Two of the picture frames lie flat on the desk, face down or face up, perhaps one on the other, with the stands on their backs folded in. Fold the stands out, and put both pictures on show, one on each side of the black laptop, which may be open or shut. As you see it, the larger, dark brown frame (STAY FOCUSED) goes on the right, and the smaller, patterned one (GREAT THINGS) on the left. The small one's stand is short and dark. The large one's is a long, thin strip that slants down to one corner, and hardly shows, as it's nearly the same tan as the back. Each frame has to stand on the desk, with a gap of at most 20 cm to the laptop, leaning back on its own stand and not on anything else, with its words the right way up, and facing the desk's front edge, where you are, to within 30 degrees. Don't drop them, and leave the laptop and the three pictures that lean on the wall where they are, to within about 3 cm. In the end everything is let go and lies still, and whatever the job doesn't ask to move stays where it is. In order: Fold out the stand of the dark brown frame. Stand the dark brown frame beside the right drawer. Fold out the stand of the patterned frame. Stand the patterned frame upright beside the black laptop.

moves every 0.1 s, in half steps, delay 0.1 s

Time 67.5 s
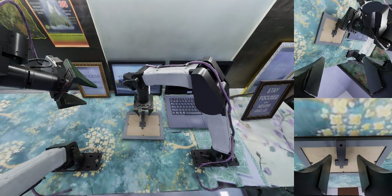C551 R496633325504600504600496497052 L446575316551571548564431533079

R499518502
R495518504
R495522504
R492524505
R492524505
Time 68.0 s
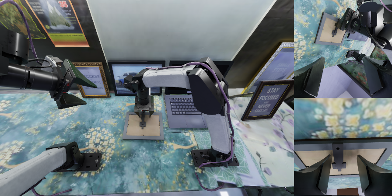C551 R497636324505600503600495497052 L446575316551571548564431533079

R500500500500500500500
R500500500
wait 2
R497504501
R497506501
R499506502502500501460
R497506501502500501460
R499506502500500500463
R499506502500500500481
